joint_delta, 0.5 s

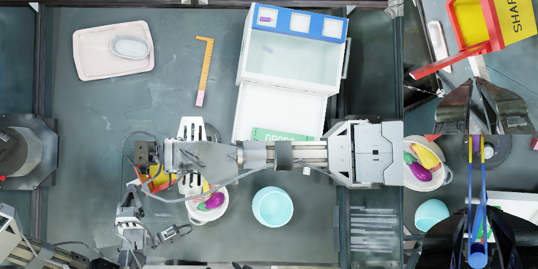R joints 0 29 -30 1 105 4, -6 -29 184, 0 -25 -97, 100 -4 1, 21. L joints -40 26 10 39 96 -51, -91 149 107, 83 1 -56, -56 1 -83, 0. Camera 1 -1 861, 6 -3 -100, 0 -100 3

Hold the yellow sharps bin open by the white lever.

R539586382502524509489
